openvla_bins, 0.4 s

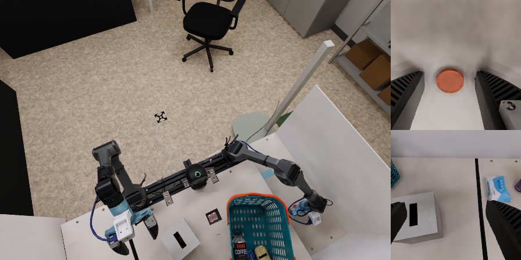R -198 407 761, 37 89 28, -89 42 -18, 93. L 604 465 1260, -1 41 91, -90 39 -18, 59. Camera 1352, 0 -42 -91

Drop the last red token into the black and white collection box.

128 128 128 128 128 128 255 130 128 126 127 130 127 145
